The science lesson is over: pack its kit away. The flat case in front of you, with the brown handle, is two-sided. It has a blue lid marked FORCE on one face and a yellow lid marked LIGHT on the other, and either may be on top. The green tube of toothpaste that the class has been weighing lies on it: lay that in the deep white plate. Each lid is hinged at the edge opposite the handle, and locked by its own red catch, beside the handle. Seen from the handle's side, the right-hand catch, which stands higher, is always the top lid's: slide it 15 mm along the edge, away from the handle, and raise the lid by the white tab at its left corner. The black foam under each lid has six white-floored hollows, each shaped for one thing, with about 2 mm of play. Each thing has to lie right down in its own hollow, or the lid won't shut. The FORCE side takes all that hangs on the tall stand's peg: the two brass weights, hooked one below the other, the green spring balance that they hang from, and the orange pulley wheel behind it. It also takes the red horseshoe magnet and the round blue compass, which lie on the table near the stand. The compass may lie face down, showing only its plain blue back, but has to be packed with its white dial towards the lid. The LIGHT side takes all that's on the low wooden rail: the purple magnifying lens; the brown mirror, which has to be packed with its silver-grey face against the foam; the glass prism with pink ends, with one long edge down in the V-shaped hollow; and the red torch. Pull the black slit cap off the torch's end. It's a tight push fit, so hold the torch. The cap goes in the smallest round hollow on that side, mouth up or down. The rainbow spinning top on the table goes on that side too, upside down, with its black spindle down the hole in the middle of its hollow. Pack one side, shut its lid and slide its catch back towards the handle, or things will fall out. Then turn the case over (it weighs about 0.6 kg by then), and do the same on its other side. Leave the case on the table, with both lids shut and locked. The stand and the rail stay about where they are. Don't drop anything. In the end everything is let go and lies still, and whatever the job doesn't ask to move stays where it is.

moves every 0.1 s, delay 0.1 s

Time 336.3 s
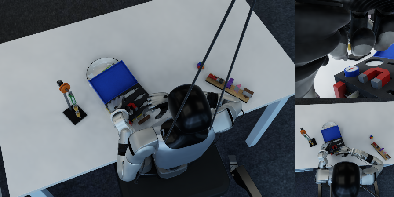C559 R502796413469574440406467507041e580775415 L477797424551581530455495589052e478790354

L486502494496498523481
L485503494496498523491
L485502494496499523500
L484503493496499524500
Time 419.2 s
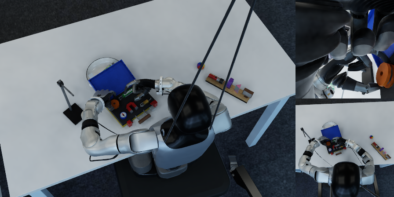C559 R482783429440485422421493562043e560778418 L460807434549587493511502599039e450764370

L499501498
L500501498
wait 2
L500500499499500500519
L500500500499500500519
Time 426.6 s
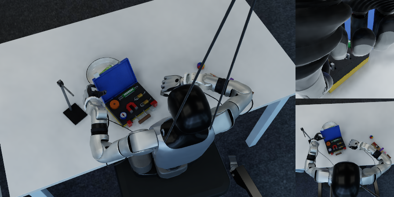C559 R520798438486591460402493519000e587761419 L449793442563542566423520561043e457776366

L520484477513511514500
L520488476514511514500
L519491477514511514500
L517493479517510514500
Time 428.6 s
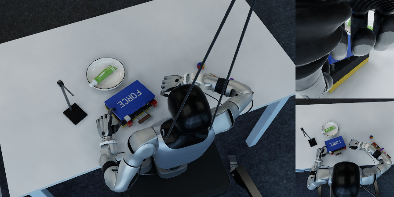C559 R520798438486591460402493519000e587761419 L466804418562531572450444566042e471783342

L492504490
L492503490
L491501491
L491501491
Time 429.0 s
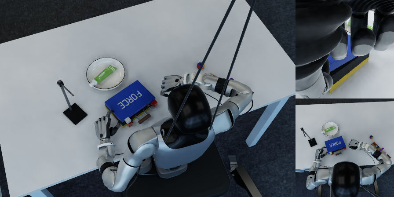C559 R520798438486591460402493519000e587761419 L464805416563531572451444567042e470782342

L490502490
L492502491
L494503493
L496502495
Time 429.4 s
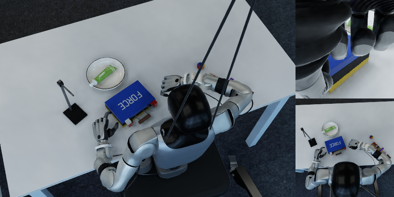C559 R520798438486591460402493519000e587761419 L462805414563531571451444567042e469781342

L497503495
L497502495
L497502495
L498501497
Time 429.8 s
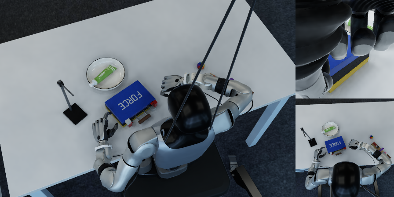C559 R520798438486591460402493519000e587761419 L462805413562531572451445567042e469781341

L499501498
hold
hold
hold
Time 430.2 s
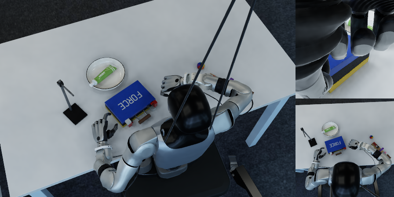C559 R520798438486591460402493519000e586762419 L461805413562531572450445567042e469780340

hold
R486504497 L501491500499501502500
R471508495 L501481500498502503500
R471509494 L501480501499502503500
R474510496 L504485501499505507500
R475511497 L506492500498508511500
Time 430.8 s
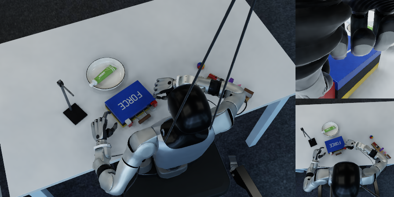C559 R512800436485590459402492519000e581765421 L462801412562535570453445569042e468778338

R479509497 L505496499497507510500
R489510500 L506499499496508512500
R494511500 L507500498495510515500
R495511499 L509500498494513518537
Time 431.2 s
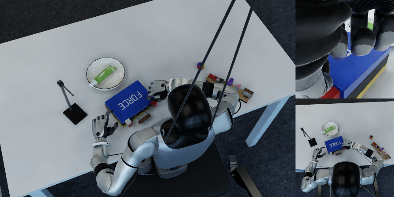C559 R506803435486590460402493520000e575768422 L463799412563545563467442575042e466775337

R497510499 L509500497495513519537
R499508499 L509500497495513519520
R498506497 L509501497494513519500
R498504497 L509500498494513519500
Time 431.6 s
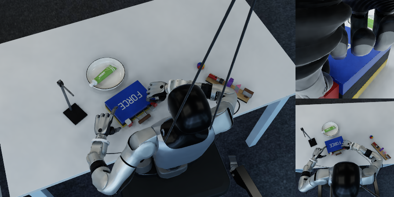C559 R505806435486591460402493520000e574770422 L466799411560563550492443582075e463771337

R498502497 L508500498494512519500
R499501498 L507500498495512518500
R499501497 L507500497495512518500
R499501497 L505500498497508513500
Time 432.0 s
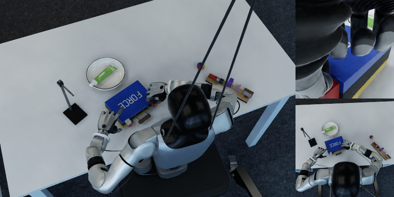C559 R505807435486591460402493520000e574770422 L469799410551578536517450585075e460767337

R499501497 L505499499497508513500
R499501498 L505500499496509515500
R499501498 L504500499497508512500
R499501498 L501499501499504507500
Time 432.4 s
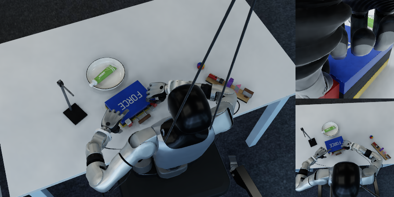C559 R505807435485591461402493520000e574770422 L472799409542587526534458584075e458765337

hold
L498499501
L498499501
L498499501
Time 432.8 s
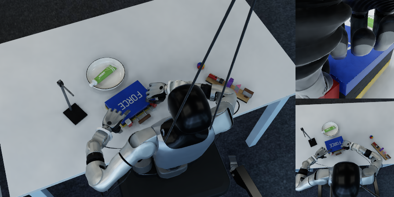C559 R504807435486591460402493519000e574770422 L472799408540588525537460584075e458764338

hold
hold
L503500500498504506500
L506500499496508513500
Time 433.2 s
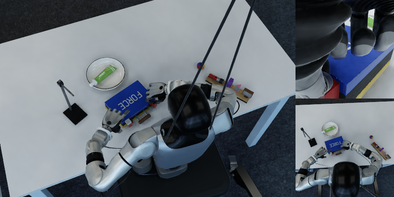C559 R504807435486591460402493519000e574770422 L472799409538589524538461584075e458764338

R499501498 L509500498495512517500
R496501496 L509500497495513518500
R494501494 L509500497495513518500
R494501494 L510501496494512518500
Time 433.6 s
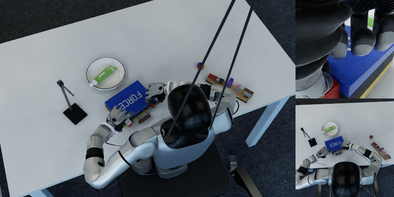C559 R503807434486591460402493519000e573770422 L474799408522596515556475579075e455761340

R497501496 L508502497496508511500
R497501496 L507502497496508510500
R496501496 L507503497495509512500
R496501496 L507502497496508511500
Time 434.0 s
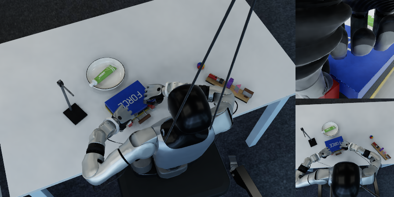C559 R502807433486591461402493519000e572771422 L476799408507599509568488573075e453759342

R498501497 L508503495495508511500
R499501498 L508503495494509513500
L506502497495508511500
L505503496496504505500
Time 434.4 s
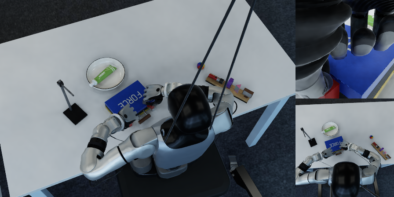C559 R501807432486591461402494519000e571771422 L478798407492600505576503565075e451758346

L502504495
L502502497
L501502498
L501502499
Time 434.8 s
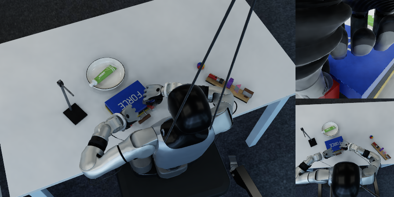C559 R501807432486591461402494519000e571771422 L479799407489599503577507563075e451758347

L501502499
hold
R500501498
hold
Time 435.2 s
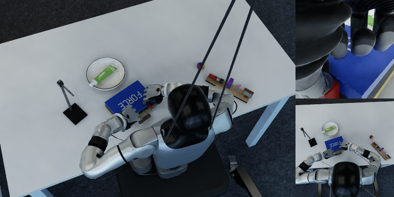C559 R501807432486591461402494519000e571771422 L479799406489599502577507563075e451758347

R500495499
R501489499
R509484501
R516480507
R523481510500501503500
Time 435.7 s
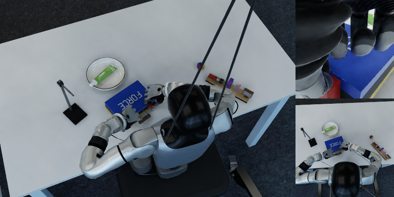C559 R504805432489591461402496519000e573770422 L479799406489599502577507563076e451758347

R523484509500500503500
R521486508500500504500
R511488505500499504500
R509490504500500504500
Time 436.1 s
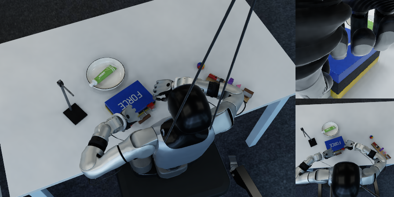C559 R513802435488591461402496520000e581766420 L479799406489599502577507563076e451758347

R508490504500500503500
R510491506
R507491505
R506492505500500503500
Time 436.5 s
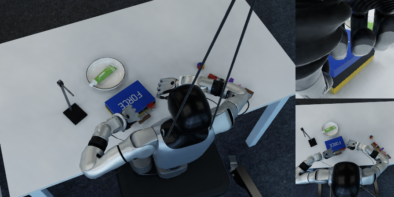C559 R517800436488591460402496519000e584764419 L479799406489599502577507563076e451758347

R506492505
R506493505
R507493505
R504494505501501503500
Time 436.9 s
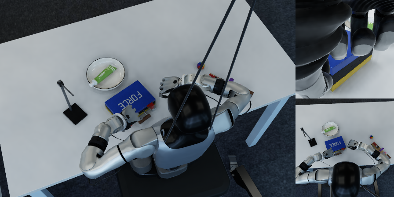C559 R519799437488591460402495518000e586763419 L479799406489599502577507563076e451758347

R502494505
R499495504
R500495504
R499496504
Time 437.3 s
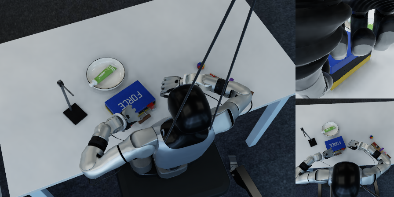C559 R520799437488591460402495518000e587762418 L479799406489599502577507563076e451758347

R499496504
R499497503
R500498502
R500499501
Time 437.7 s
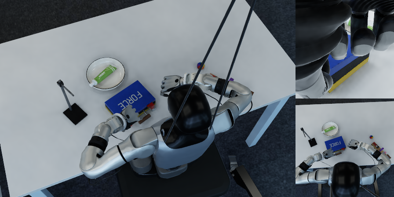C559 R520798438486591461402493519000e587762418 L479799406489599502577507563076e451758347

hold
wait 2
R494492501498505503540 L512500509
R488485502496510507540 L523500519
R486482501496510508540 L528500521
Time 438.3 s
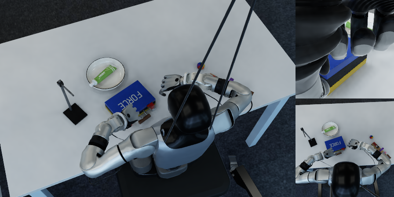C559 R519797438482590460403491523023e587763418 L481799409489599504577506563076e451760350

R487480502495512510540 L529507517497500499500
R488478503493514511534 L530510518497499500500
R492483502495510508516 L520508513
R495483503494510508505 L508515506498499502500
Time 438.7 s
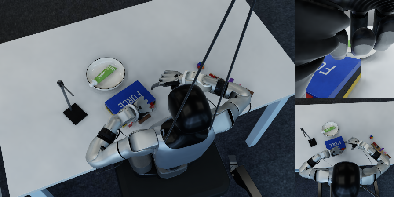C559 R515790440466584458409482538073e586764418 L492799417492600504578504563076e453770361

R497483503492512509500 L500521502
R500481504489515511500 L500523503
R503481504488515511500 L498523501
R506482503487515511500 L497521501
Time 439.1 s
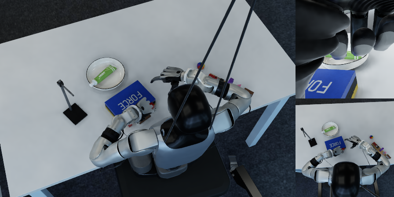C559 R514785441450575456419478554074e587765416 L493806418491600502577506564076e456774362

R508484504487515511500 L498520501
R510486503487514510500 L500512500500501501482
R512487503487514510500 L503506499500501501482
R513489502487513510500 L503501498500500500460
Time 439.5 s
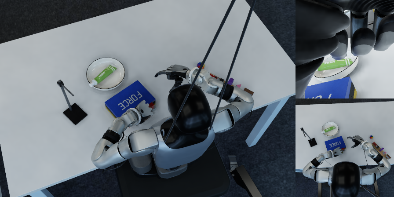C559 R518780442434560456433480572074e590767413 L493811419490599502577506564065e457776362

R512491501489511509500 L502500499501500500460
R510493500491508507500 L501500499501500500460
R508494500493506506500 L501500499500500501460
R508496499494506505500 L501500499500500500460
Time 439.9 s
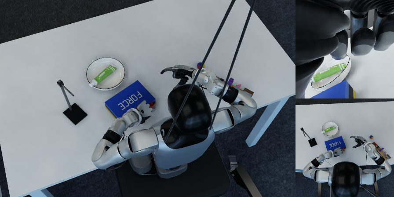C559 R522778443422546457446485583074e592768409 L493812418490599503577506564059e457776361

R508497499494506505500
R508497499494505505500
R505497499496504504500
R502498499498502502500
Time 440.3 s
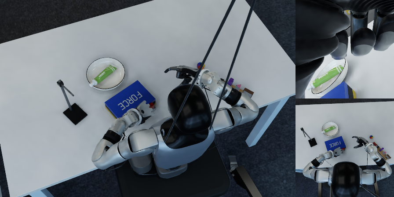C559 R525777443417538460453489587074e594769406 L493812418490599503577506564059e457776361

hold
hold
hold
hold
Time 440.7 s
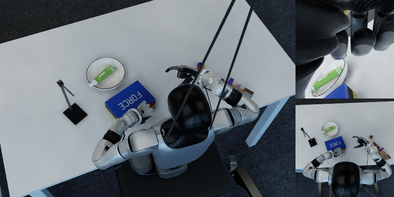C559 R525777443415536461454489588074e594769406 L493812418490599503577506564059e457776361

hold
R506500498495503504500 L511491505496495497490
R513500497489508508500 L521482510493489493490
R518498497485511511500 L527474515491485490490
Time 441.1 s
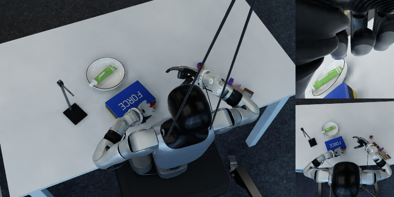C559 R526777442414533461457492590074e595770404 L495811419491600499574507566059e458778363

R519495497486512511500 L527470518492483488490
R512495499491507508500 L525471519492483487490
R505496500497503504500 L522472519492483487490
R501498501 L518473520493484487490
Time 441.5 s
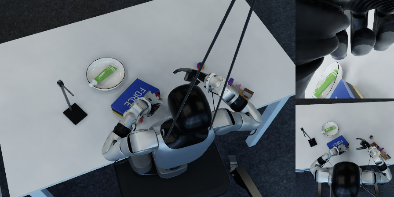C559 R532777441407518468468501595074e597772398 L504802424505599487560507580059e465783373

L516473521494483486490
L511475522494482486490
L510475522495482486490
L506476521496482486490
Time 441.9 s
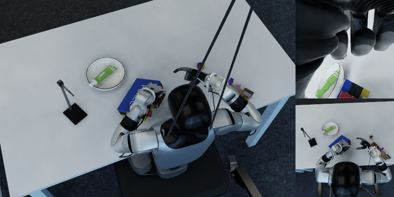C559 R532776441407517468468501595074e597772398 L510794430524595480544508589059e472784381

L504477520497482486490
L500478518498482485490
L499479517499482485490
L496480515499482485490
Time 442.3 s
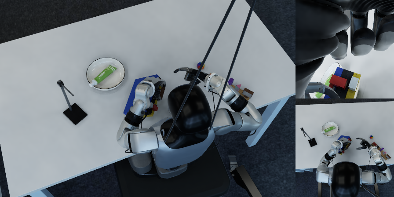C559 R532776441407517468468501595074e597772398 L511788436544588482526507596059e477784387

L495481513500482485490
L492482509500481485490
L491483506501482485490e499499501
L488485502502482485490e496500497
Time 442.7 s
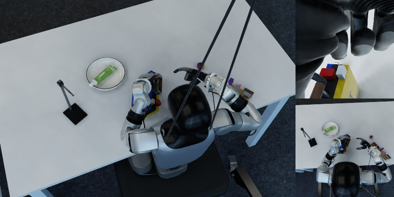C559 R532776441407517468468501595074e597772398 L509782439561578492506505600059e480785388

L487486499502483484490
L485488497503486483490
Re503495501 L481488495504487484490
Re503495501 L482491494504491486490
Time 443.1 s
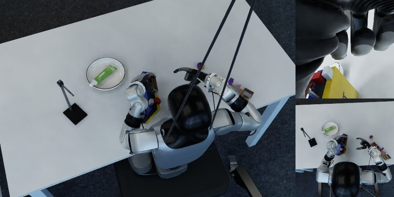C559 R532776441407517468468501595075e597772398 L504779439575566506487505599059e479786385

L483492494504492487490
L484495494504495488490
L486496494504497489490e495504485
L492496496503499492490e495502490
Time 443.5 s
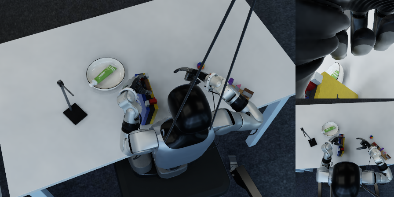C559 R532776441407517468468501595075e597771398 L497778436583553517477504597059e479789379

L494497497503500494490
L496497498503501494490
L495497498503502495490
L496497498502502495490
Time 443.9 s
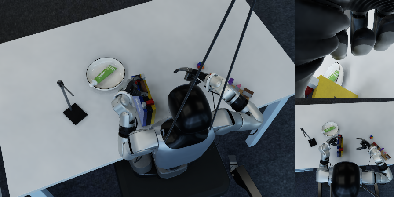C559 R532776441407517468468501595075e597771398 L493778435586547519476504597059e478789375

L496498499502501496490
L497499500502501497490
L500500501502501498490
L501501502
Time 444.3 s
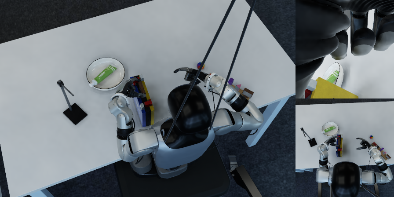C559 R532776441407517468468501595075e597771398 L491778434588543519477504597059e478790373

L501500502
L501500502
L501500502
L501500502
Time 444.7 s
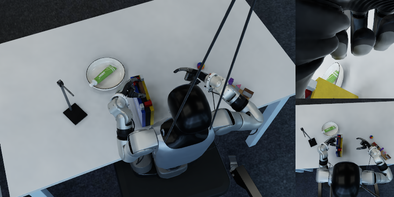C559 R532776441407517468468501595075e597771398 L492778434589542519477503597059e478790373

L501500502
L501500502
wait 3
L501499501
L501499502501500500514
L501499502501500500506
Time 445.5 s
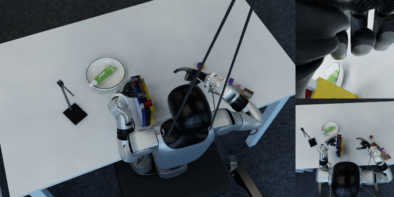C559 R532776441407517468468501595075e597771398 L492778434589542519477503597059e479790373

L501499501
hold
hold
hold
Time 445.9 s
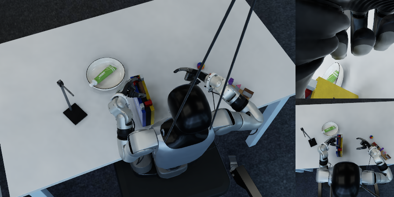C559 R532776441407517468468501595075e597771398 L492779434589542519477503597060e479790373

L500500500500500500517
L500501499500500500517
L500502498500501500510
L500502498
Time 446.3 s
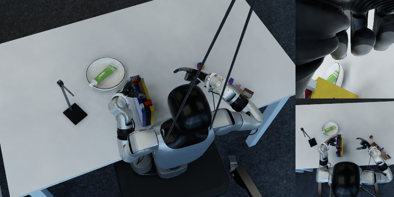C559 R532776441407517468468501595075e597771398 L492779434589542520477503597074e479790373

hold
hold
L499501499
hold
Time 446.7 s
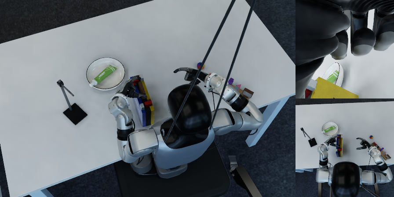C559 R532776441407517468468501595075e597771398 L492779434589542520477502597075e479790372

hold
hold
R485500498 L492497498
R470501497 L485493496
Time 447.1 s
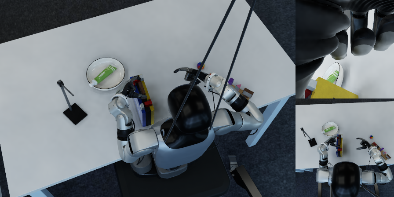C559 R531776441407517468468501595075e597771399 L491779434589542519478503597075e479790372

R468503496 L484493496
R468507495 L485494496501500502500
R465506495500501499500 L484495496503501504500
R468504496 L485496497503501504500
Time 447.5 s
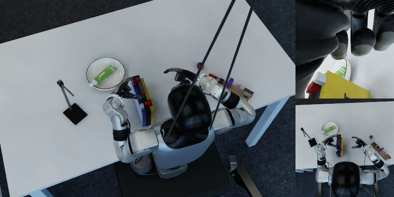C559 R520776440407516468467501594075e590774406 L486777432588543519478502597075e476789371

R468507495 L485501495506503507500
R465506496 L484506493508504511500
R473505496 L488505495507503510500
R479507496 L487503494509503511500
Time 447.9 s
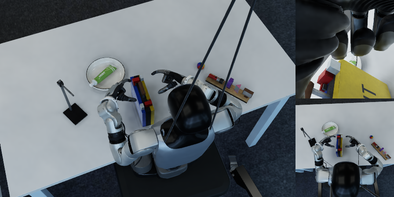C559 R507777438407516467467500594075e580777413 L481778430585549519481495598075e474789368

R479506495 L484505492511503514500
R482502496 L477507488511504517465
R492502499 L476505486511505518465
L472501483509506519484
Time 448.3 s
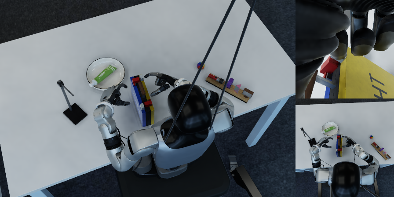C559 R501779437407517468467501595075e574779415 L475781427576561522487482597051e472788362

R498498501 L470498480507506519500
R498497501 L467492478501507518500
R498497500 L468489477496506516500
R499497500 L477491484496504510500
